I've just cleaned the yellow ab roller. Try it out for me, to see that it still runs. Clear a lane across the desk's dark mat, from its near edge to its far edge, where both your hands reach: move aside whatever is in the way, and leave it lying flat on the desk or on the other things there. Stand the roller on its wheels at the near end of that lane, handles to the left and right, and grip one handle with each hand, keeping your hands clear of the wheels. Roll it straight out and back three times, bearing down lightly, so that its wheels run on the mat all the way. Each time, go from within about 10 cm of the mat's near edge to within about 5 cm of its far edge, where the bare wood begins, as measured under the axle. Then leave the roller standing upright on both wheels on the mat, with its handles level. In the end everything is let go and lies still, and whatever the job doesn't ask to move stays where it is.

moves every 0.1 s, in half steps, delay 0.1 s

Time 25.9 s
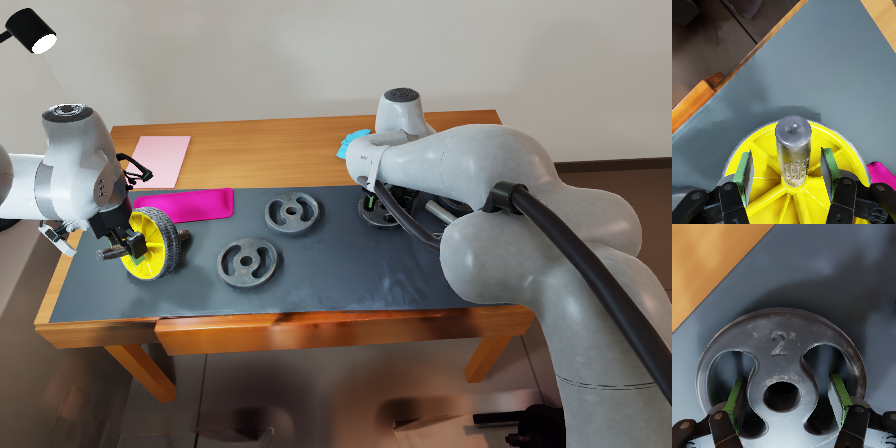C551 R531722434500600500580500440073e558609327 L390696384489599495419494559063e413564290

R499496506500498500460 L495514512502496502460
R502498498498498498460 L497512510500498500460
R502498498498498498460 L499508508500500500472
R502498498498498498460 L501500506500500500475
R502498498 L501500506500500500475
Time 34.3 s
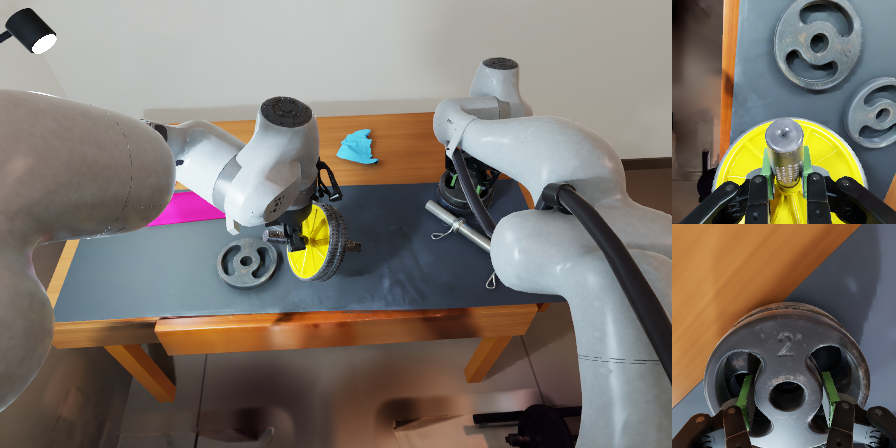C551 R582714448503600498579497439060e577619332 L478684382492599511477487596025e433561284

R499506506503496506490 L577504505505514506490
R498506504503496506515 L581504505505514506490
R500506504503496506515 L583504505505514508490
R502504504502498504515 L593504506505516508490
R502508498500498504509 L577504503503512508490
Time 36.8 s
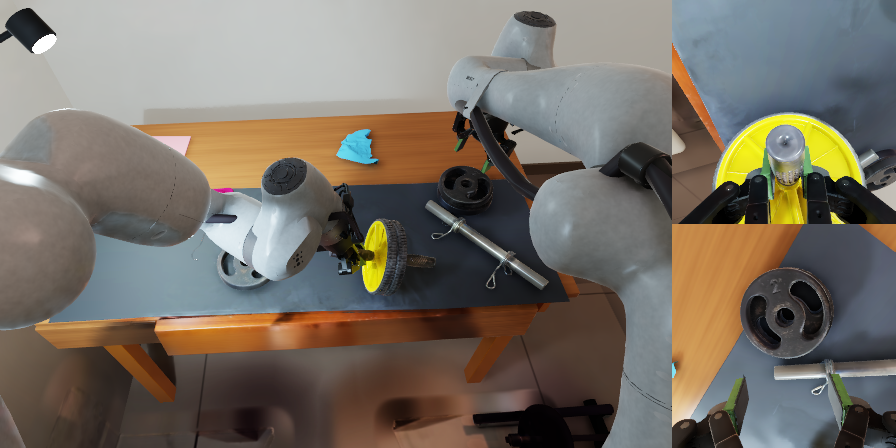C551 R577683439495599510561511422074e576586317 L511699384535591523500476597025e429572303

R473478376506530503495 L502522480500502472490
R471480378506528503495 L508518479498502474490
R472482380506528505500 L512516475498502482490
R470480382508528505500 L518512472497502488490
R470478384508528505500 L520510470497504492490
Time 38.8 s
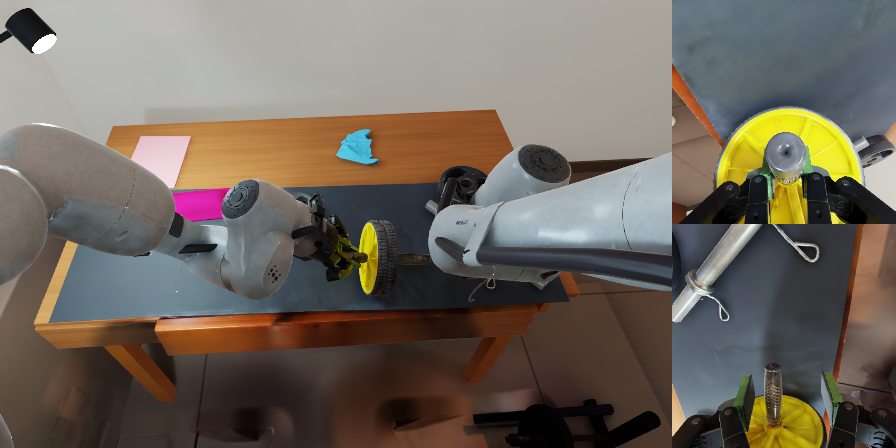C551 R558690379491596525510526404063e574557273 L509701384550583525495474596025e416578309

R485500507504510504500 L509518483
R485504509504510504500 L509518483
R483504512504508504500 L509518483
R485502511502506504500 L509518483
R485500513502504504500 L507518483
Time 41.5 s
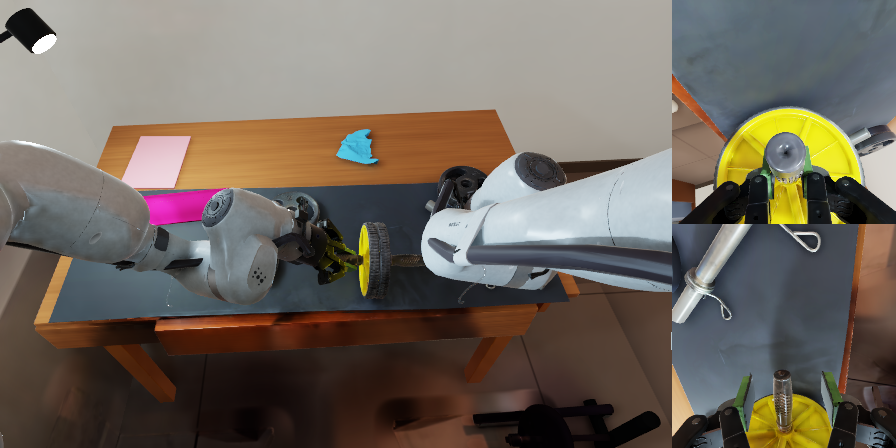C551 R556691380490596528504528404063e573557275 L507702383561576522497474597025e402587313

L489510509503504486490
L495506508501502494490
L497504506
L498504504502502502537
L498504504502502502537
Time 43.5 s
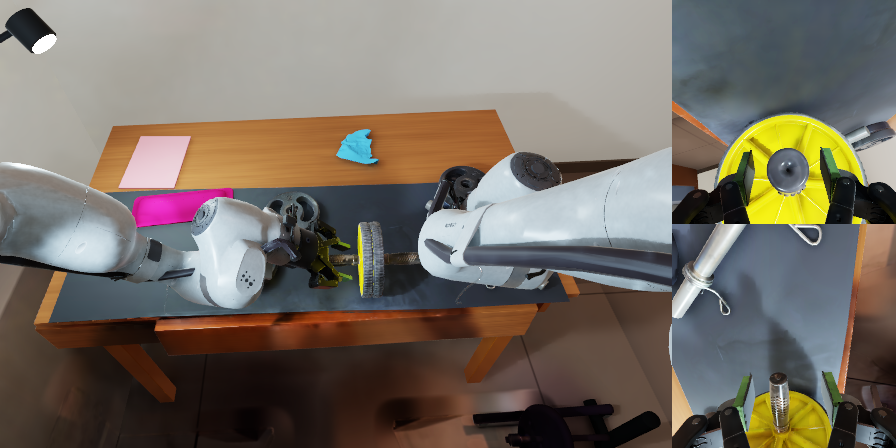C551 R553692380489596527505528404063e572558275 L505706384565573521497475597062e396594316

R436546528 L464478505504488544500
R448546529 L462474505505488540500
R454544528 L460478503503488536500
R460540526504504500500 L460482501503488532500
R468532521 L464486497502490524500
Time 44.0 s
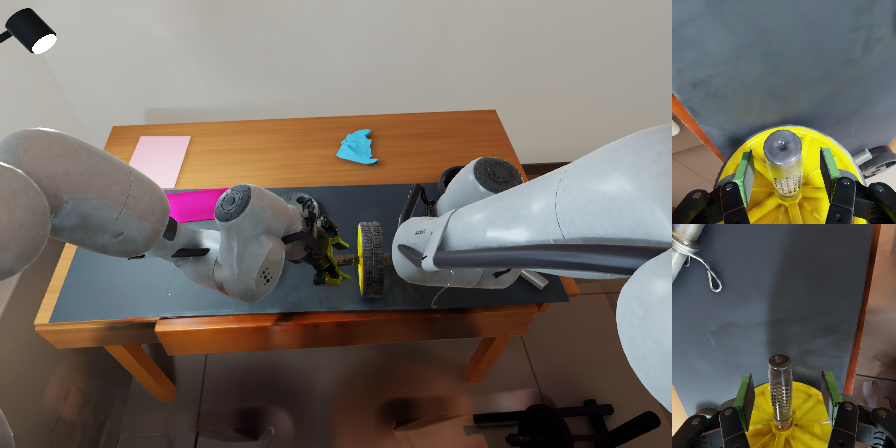C551 R543697382488596526505527404063e568560282 L504705385547585524498473596062e415580310

R477530518 L466488497502490524500
R483528516 L466488497500490522500
R487528515 L465490495500488524500
R487528513 L468484497502488524500
R487528513 L472482498502490522500
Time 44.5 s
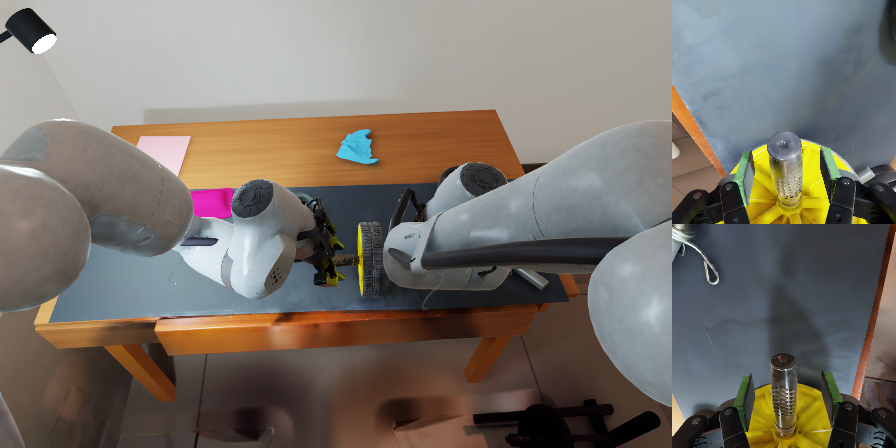C551 R540701384488596527506528404063e566562286 L500706384534590526498473596062e427573305

R487524511 L472478498502490524500
R489518511 L470480499502490524500
R491514509502506500500 L472482500502490518500
R491512509502506502500 L478482500501494512500
R491510507 L480486500501496506500
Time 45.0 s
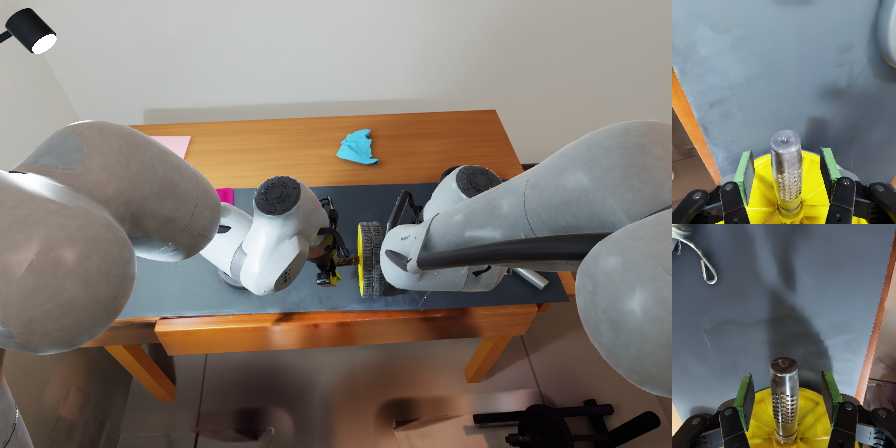C551 R540703385489596527506528404063e566563289 L499705384521593528497472596062e438570298

R493510507 L478488500
R492510505 L478490500
R496510504 L480490498
R498506504 L484490497
L488492495
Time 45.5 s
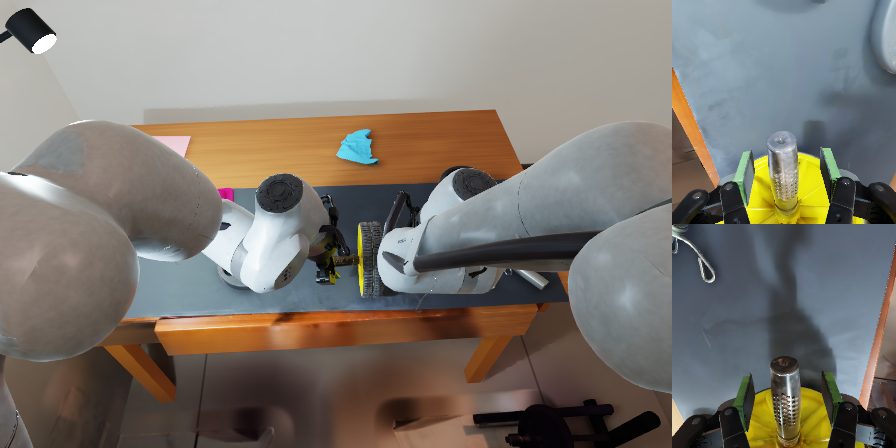C551 R538704386489595528503529404063e565564290 L497705385520594529497471596062e439569297

L491494493
R502496500 L495498490
R502496498 L497502490
R502496498 L497502492
R502496496 L500502496
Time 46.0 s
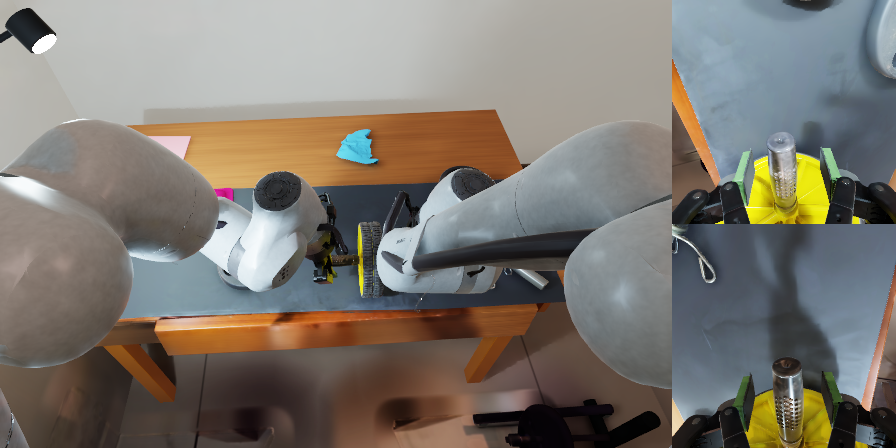C551 R538704386489595528503529404063e565564290 L496704384519594529497471596062e438568296

R502496496
R502496496
R502498496
R502498496 L502500504
R502498496 L502500504
R502496496 L502500504
R502498496
R502498496
R502498496
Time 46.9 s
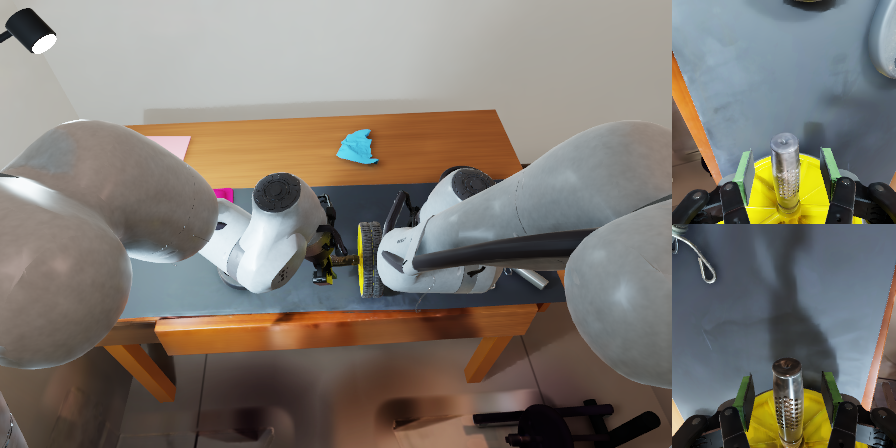C551 R538704386489595528503529404063e565564290 L496704384519594529497471596062e438568296

R502498496
R502498496500498498460 L500502500500500500460
R502498496500498498460 L500502500500500500460
R502498496500500498460 L500502500500500500460
R502498498500502500460 L502502500500500500460
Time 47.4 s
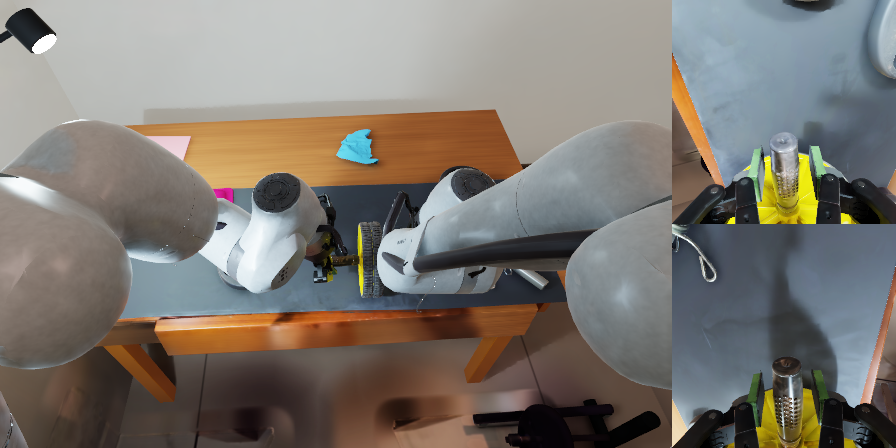C551 R538704386489595528504529404039e565564290 L496703384519594529497471596035e438568296

R502498498500502500468 L502502500500500500473
R502500500500502500475 L502502500500500500475
R502500500500502500475 L502502500500500500475
R502500500500502500475 L502502500500500500475
hold
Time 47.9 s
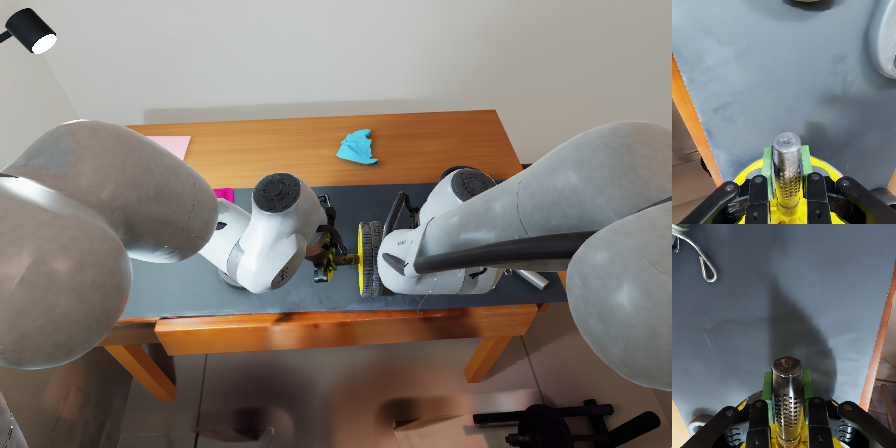C551 R538704386489595528504529404025e565564290 L496704384519594529497471596025e438568296

hold
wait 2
R502508500 L502508500
R502516500 L502514500
R502526500 L502522500
R502534500 L502528500
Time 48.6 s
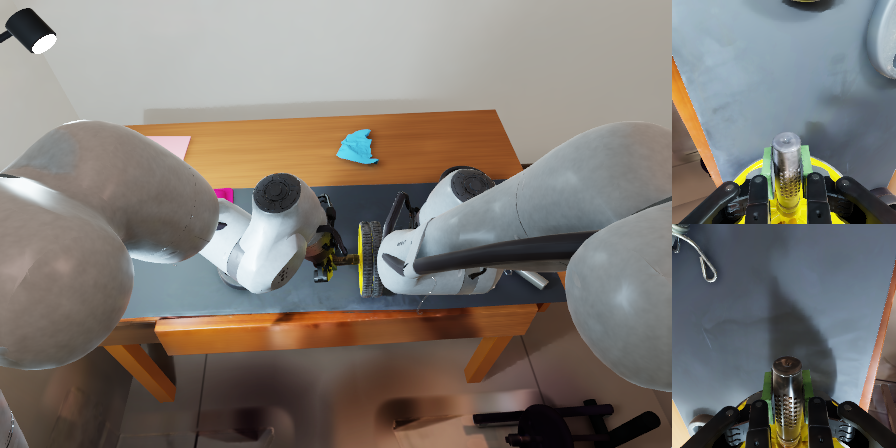C551 R538704386489595529504529404025e565564290 L496704384519594529497471596025e439568296

R501538508 L501532508
R500544518 L501536516
R499544536500500500490 L501536534500500498490
R499544552 L501536552502500500490
R498544570502500500490 L500536568
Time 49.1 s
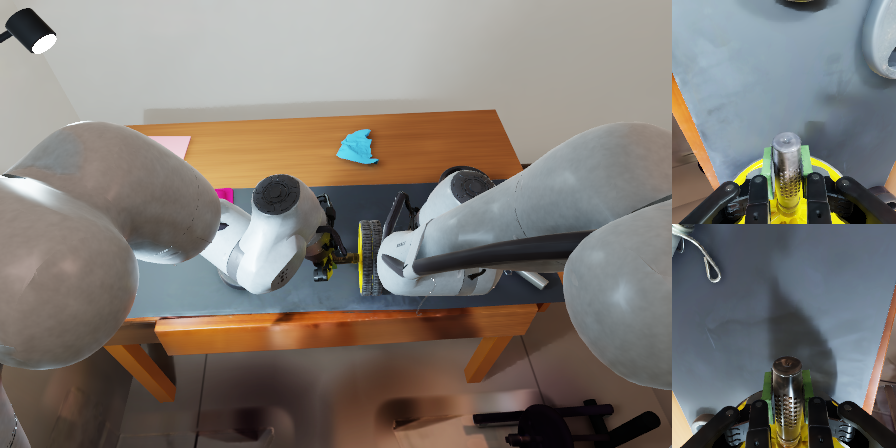C551 R538704387489595530504531405025e564565291 L496704386519593531497469595025e439569296

R497546583 L499538580502500500490
R497546587502500500490 L497538585
R498546589502498500490 L497538587502500500490
R495548587502498500490 L497538585
R495548585 L497538583500500500490
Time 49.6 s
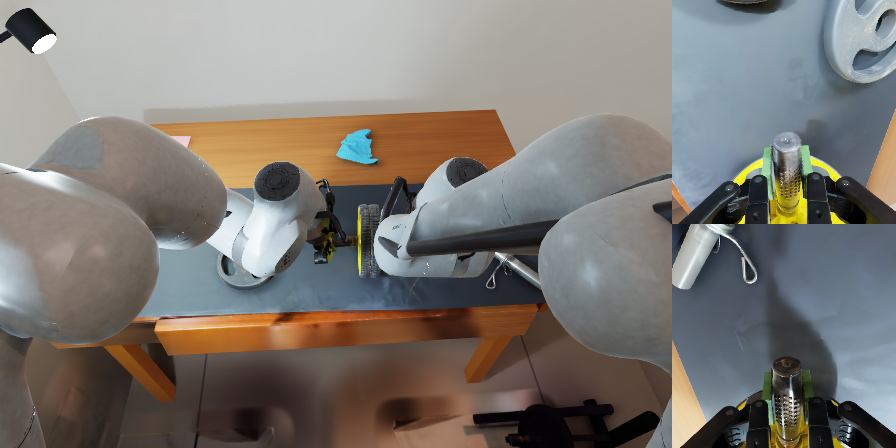C551 R538704399489593534503535406026e563568297 L496704398519592535497465594025e440573302

R495548585500498500490 L497540583500500500490
R495550585500498500490 L495540581
R493550583500498500490 L495540581498500500490
R493550583500498500490 L495540581498500500490
R493550583 L493542581498500500490
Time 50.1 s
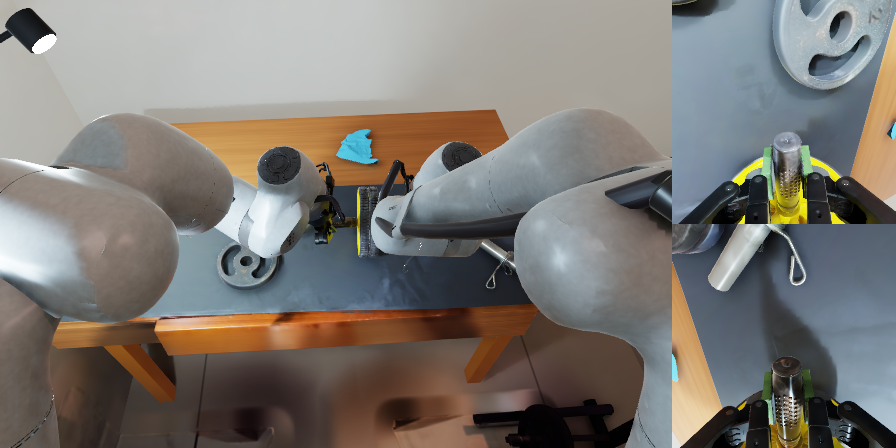C551 R538704412489592538502539408026e562574303 L496704411519590539497461592025e441578308

R491552583500496500490 L493542581498500500490
R491552583 L493542581498500500490
R491552583500496500490 L493542581
R489554583500496500490 L491544581498500500490
R489554583 L491544581
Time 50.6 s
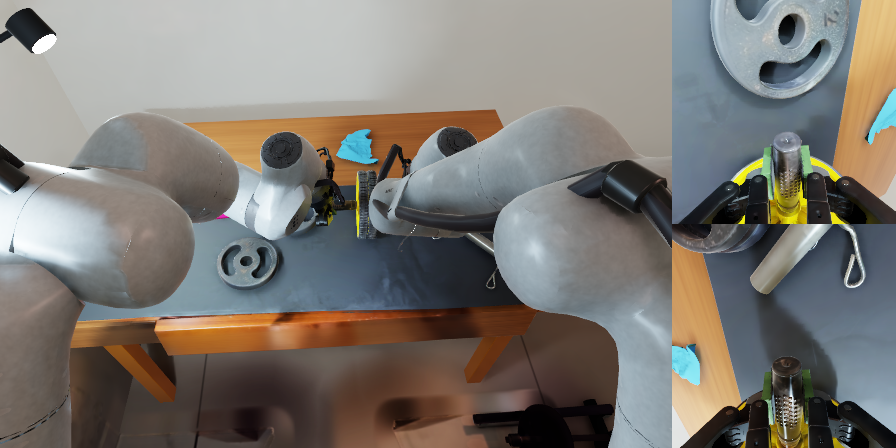C551 R538704426489590541502542409026e561579310 L495703424519588542497457590025e441585313

R487554583500496500490 L491544581498500500490
R487554583500496500490 L489544581
R487554583500496500490 L489546581498500500490
R487556581500494500490 L489546579
R487556561 L489546559
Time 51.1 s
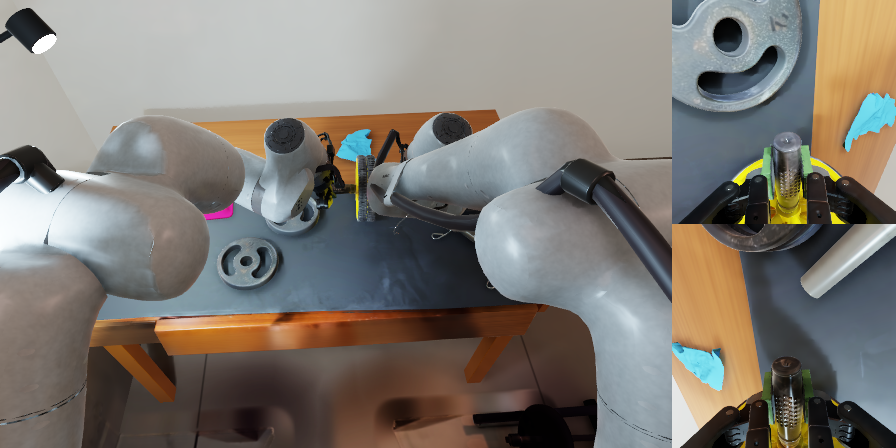C551 R538704439489589544502545411025e560586315 L495703437519587546497454589025e442592319

R487550555498494500490 L489542553496500500490
R486546547498494500490 L488538547
R486542543 L488536543
R485540537 L487534539494502501490
R485536535498496500490 L487532535
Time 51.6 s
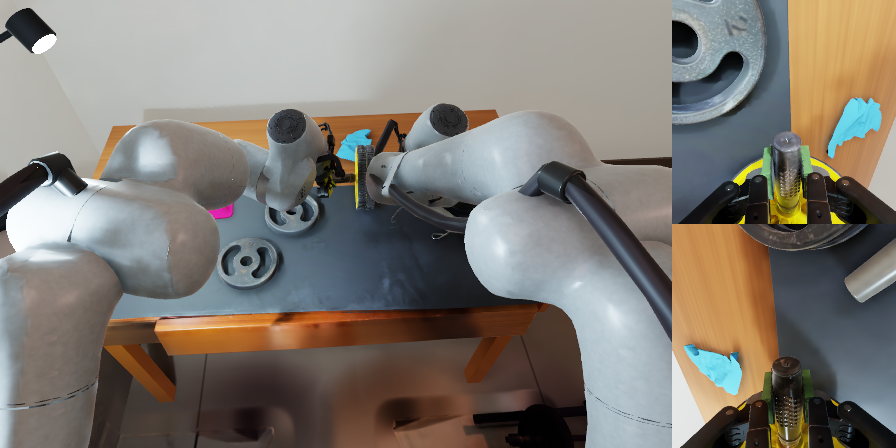C551 R538704447489588546502546411025e560592319 L495703446518586547496452588025e442598322

R485534531 L489530531
R484530529 L488528529496502498490
R484528527 L488526529
R484526527498496502490 L488524529
R486524525 L488522527
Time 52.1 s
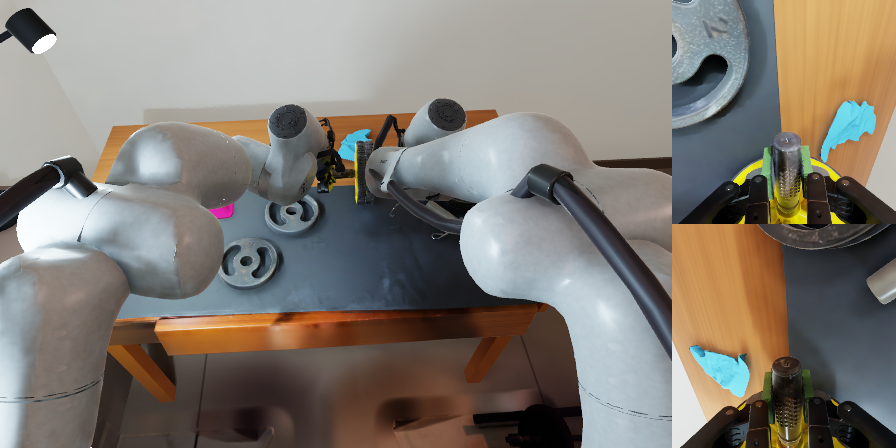C551 R538704451489588546502547412025e560594321 L495703449518586548496452588025e443600323

R486524521 L488522523
R485524517 L490522519
R485526515 L489522515
R487526513 L489522515
R487526511 L489520511
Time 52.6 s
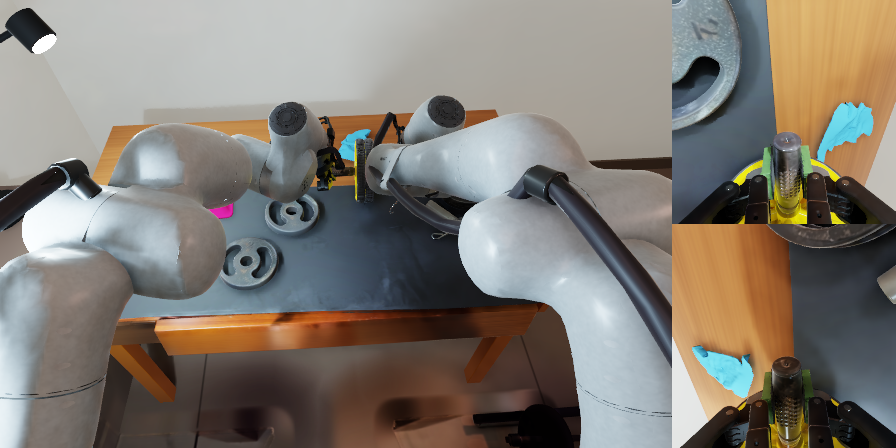C551 R538703453489588546502547412025e560596322 L495704451518586548496452588025e443602324

R489526507 L491520507
R488526501 L490520499
R490528495 L491518493
R489528491 L491518487
R491528489 L493518485494500505490
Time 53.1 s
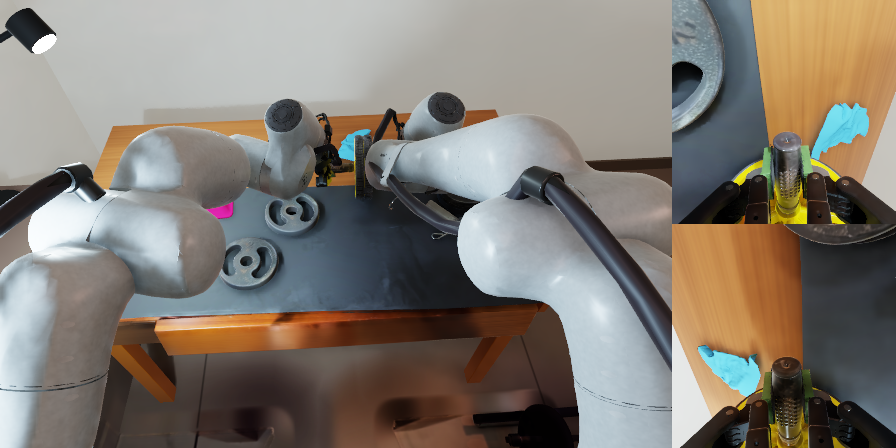C551 R537703455488588547502547412025e560597323 L495704455520585548496452588025e442605326

R491528489 L492518483494500503490
R491528489 L492518483494500503490
R491528489 L492518483
R491528489 L492518483
R496526480 L498520472494500503490
R504526472 L505520461494500503490
R504526451496496498490 L505520443492500503490
R504524431494496497490 L505520423490500503490
R504524411492496497490 L505520401488500503490
R505524393490496497490 L506518383486500503490
R506522381488496497490 L507518371486500501490
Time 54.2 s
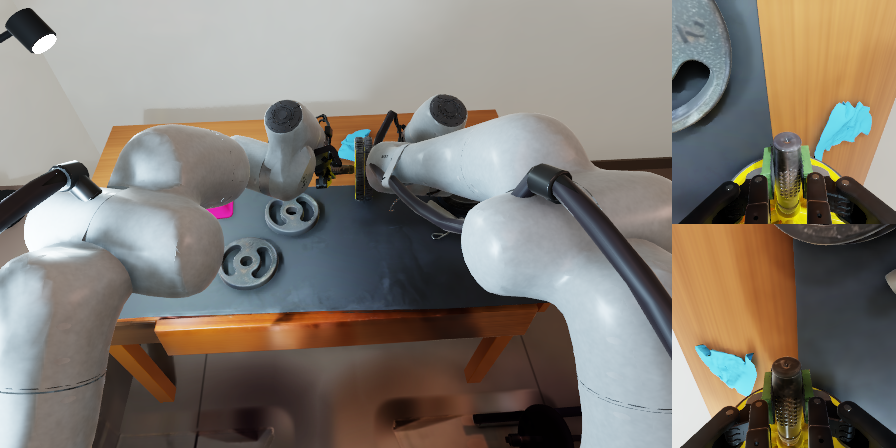C551 R537703453488588546501547412025e561595322 L495704452520586547497453588025e442603325

R507522375488496497490 L508518365486500501490
R507520373488496497490 L508518363486498501490
R509518373490496497490 L508516363486498501490
R509518373490496497490 L510516363488498503490
R509516373490496497490 L510516363488498501490
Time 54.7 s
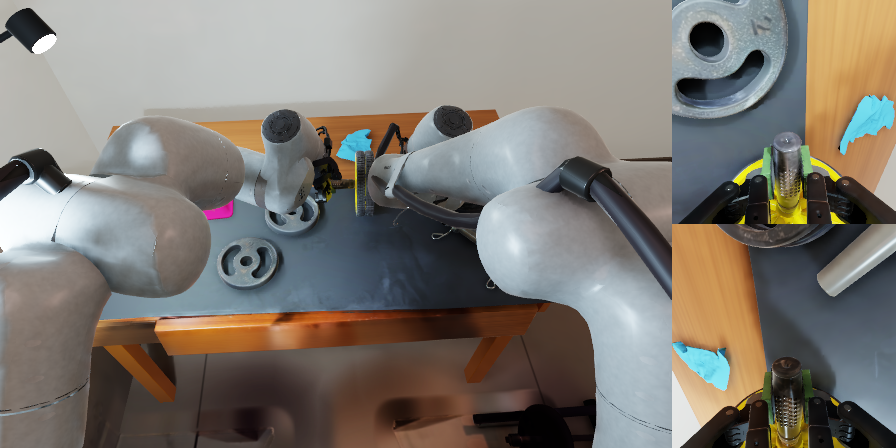C551 R538704440488590543502543410026e562587316 L495704439521588543497457590025e441593320

R509516375490496497490 L510516365488498501490
R509514375490496495490 L510516365488496501490
R509512375490498497490 L511516367488496501490
R509510375490498497490 L511516367490496501490
R511510375490498497490 L513514366490496501490
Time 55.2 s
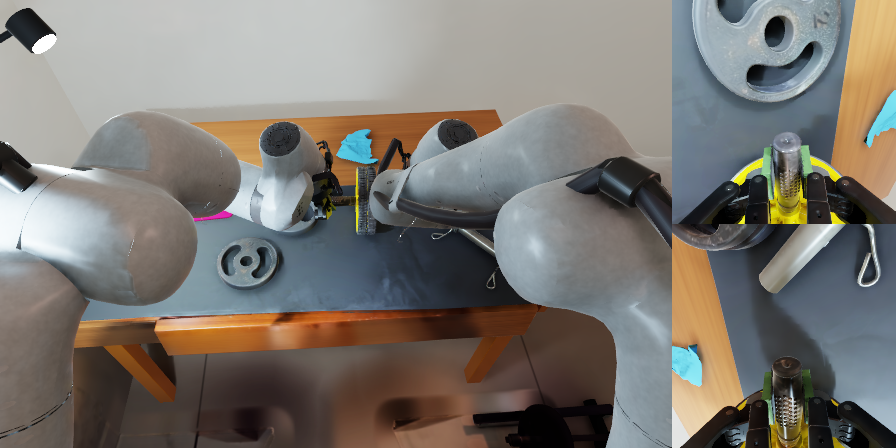C551 R538704426488591539502539408025e562580310 L495704425520590539498461592025e441585314

R511510377490498497490 L513514366490496501490
R511508377490498497490 L513514368490498501490
R513508376492498497490 L515512368490498501490
R513506376492498497490 L515512370492498501490
R513506376492498497490 L515512370492498499490
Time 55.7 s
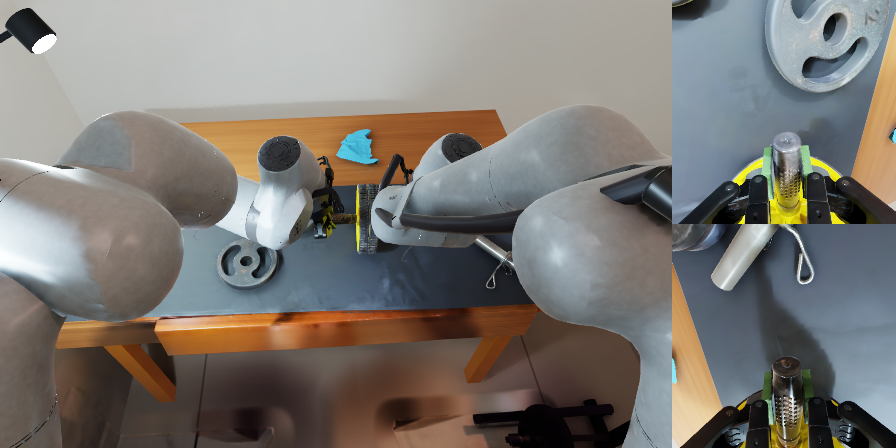C551 R538704412488593535503535406025e563574304 L495704411519592535497465594025e441578307

R515506376492498497490 L515510370492498499490
R515504376492500497490 L517510370492498499490
R515504376492500497490 L517510370492498499490
R518504378492500497490 L517508370492498499490
R518502378492500499490 L519508370492498499490
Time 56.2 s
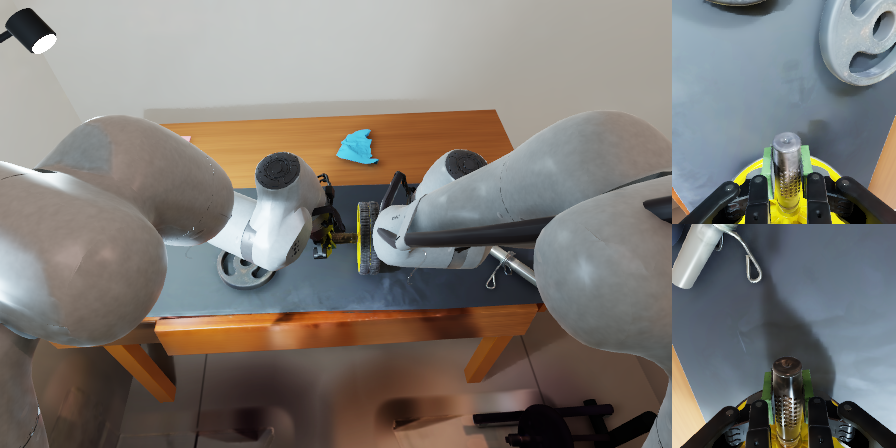C551 R538704398489594531503532405025e563568297 L495704397519593531497469595025e442573301

R518502378492500499490 L519508372492498499490
R500500500500500500490 L500500500500500500490
R500500500 L500500500500500500490
R501500510 L501500510
hold
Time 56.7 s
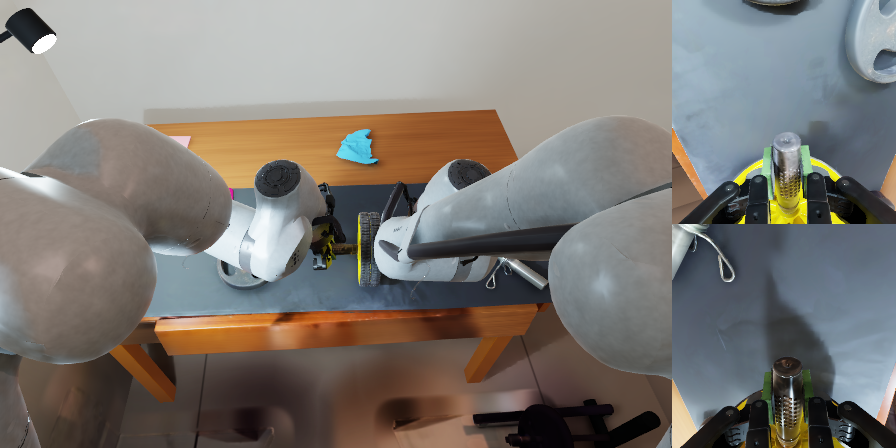C551 R538704392489595529503530405025e564566293 L495704392518594529498471596025e442570298

R499500494 L499500494
R499500490 L501500490
R499500490 L501500490
R499500490 L501500490
R499500490 L501500490
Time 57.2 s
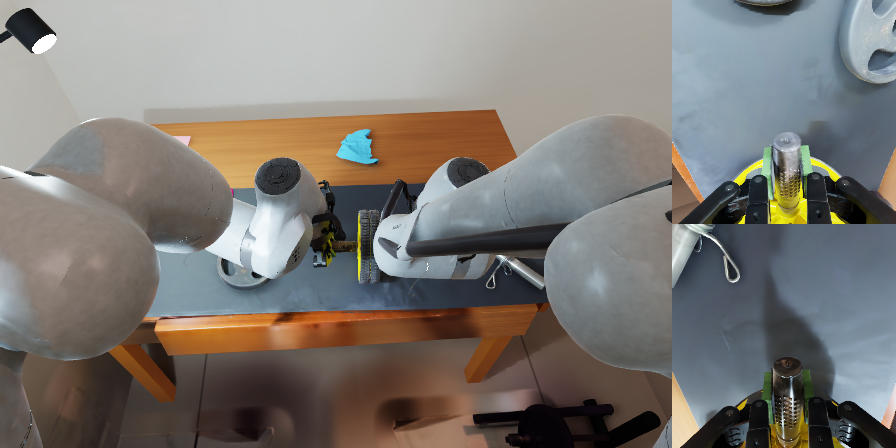C551 R538704393489595530503530405025e563567294 L495704393519594529498471596025e442571298

R499500490 L501500490
R507500483 L508506477502498498490
R514500477 L517510466
R514500457 L517510446
R515500437498498498490 L518510426500496498490
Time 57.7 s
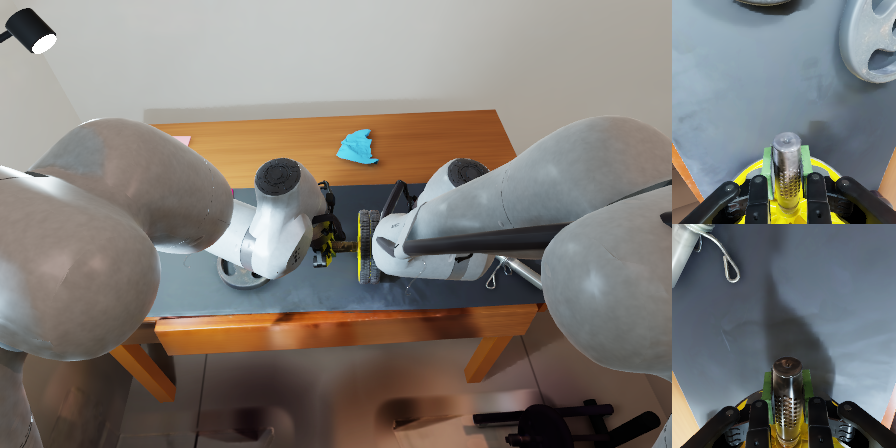C551 R538704393489595530503531405025e563566293 L495704393519594530498470595025e442571298

R515500418494498499490 L518508408496496498490
R516498404492500499490 L519508394494496497490
R518498406492500499490 L521508396494498497490
R518498410492500499490 L522508402494498497490
R517508442 L520516434
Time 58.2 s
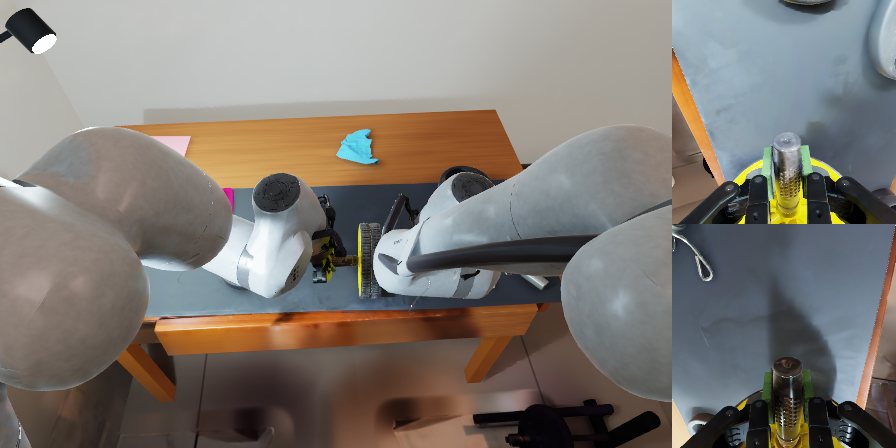C551 R538704383489595529504529404025e563564289 L495704382518594528498472596025e442568293

R516518473 L519522466500498498490
R517518509500502500490 L520522500
R515518533502502500490 L518522525504498498490
R515518553504502500490 L518522547506498497490
R514518571 L518522565508498497490
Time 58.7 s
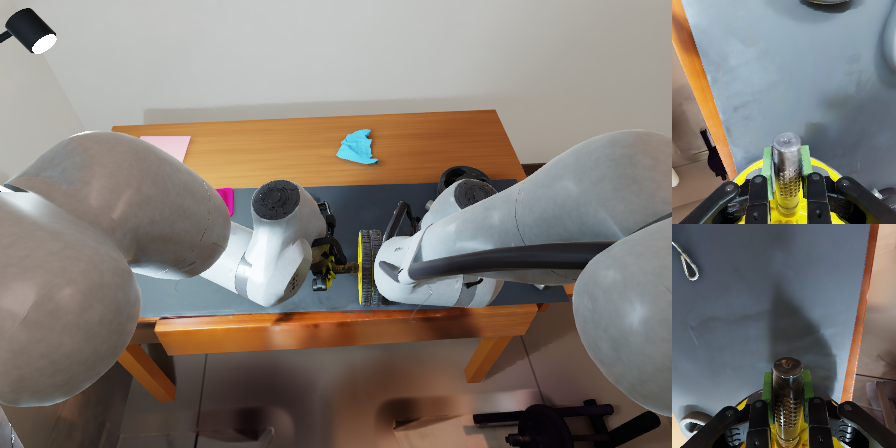C551 R538704381488595528504529404026e564563287 L495704380518594528497472596025e442567291

R513520583506502499490 L517524577508500497490
R512520587 L515524581508500497490
R512520587504502500490 L515524581508500497490
R512522587504502500490 L515524581506500497490
R509522586504502500490 L513524579506500497490
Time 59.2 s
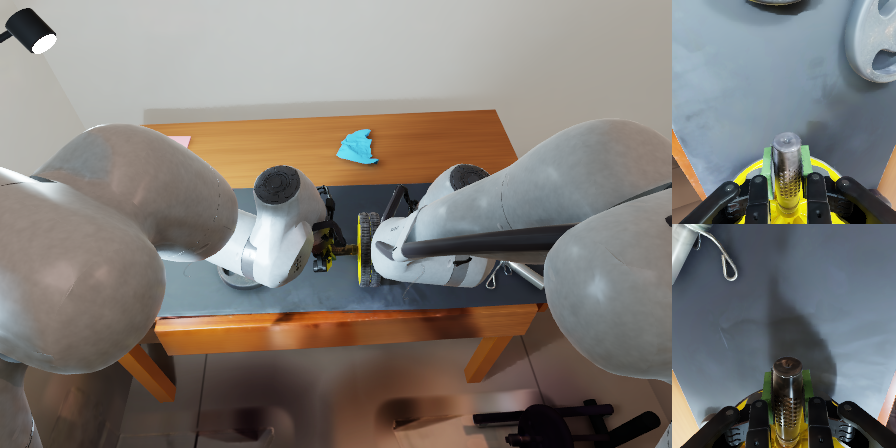C551 R538704393488594532504533406026e562567294 L495704392519593532497468595025e444571297

R509522584 L513526579506500497490
R509522584502502500490 L513526577
R507524584502502500490 L511526577504500500490
R507524582 L511526577504500500490
R507524582502502500490 L511526575
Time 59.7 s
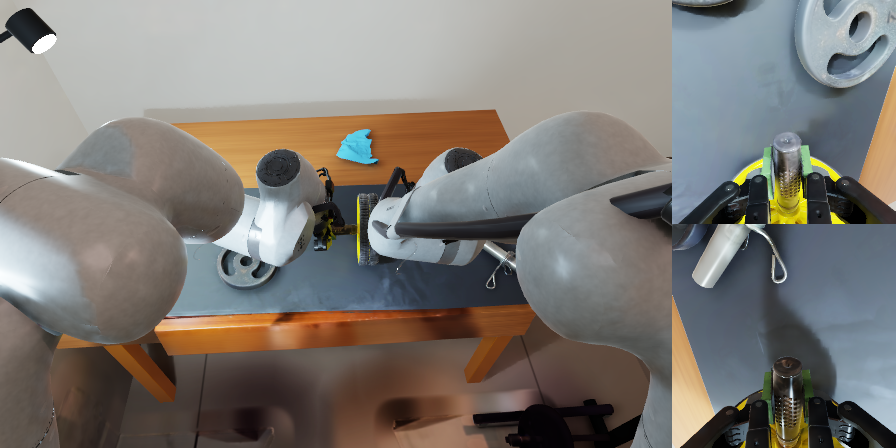C551 R538704407488592537504537407026e561572301 L495704406519591536497464593025e444576304

R505526582 L509528576504500500490
R505526582502502500490 L509528576
R505526582 L509528576504500500490
R503526582500502500490 L509528576
R503528582500502500490 L507530576502498500490
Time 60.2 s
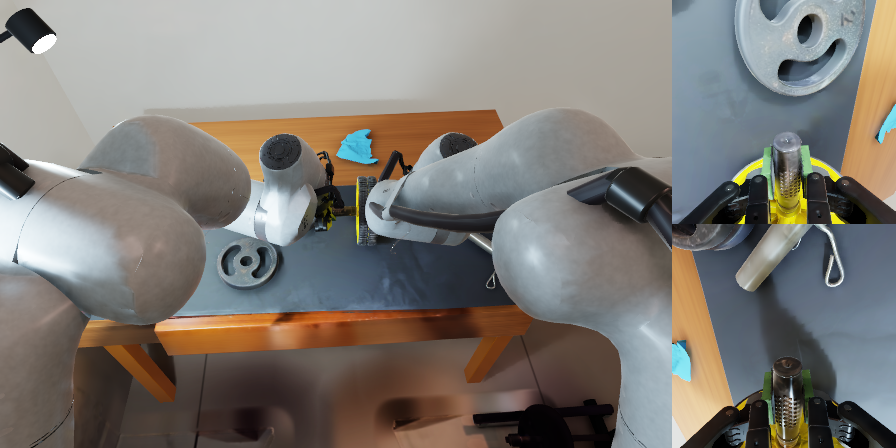C551 R538704421489591540504541409025e560577307 L495704420519590540497460592025e445582310

R503528582500502502490 L507530576502498500490
R501528582500500502490 L505530576504498500490
R501528582500500502490 L505530576
R501530582500502502490 L505532576502500500490
R499530578500502502490 L504532574502500500490
